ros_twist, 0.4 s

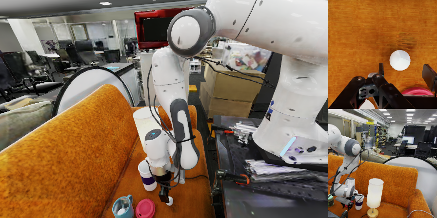R 388 88 63, -17 8 -98, -8 99 9, 60. Camera 293 443 718, 23 -86 -46, -97 -24 -4

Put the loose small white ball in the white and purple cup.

twist: {linear: {x: 0.001, y: 0.001, z: -0.002}, angular: {x: 0.00, y: 0.00, z: -0.01}}
gripper: {position: 0.060}
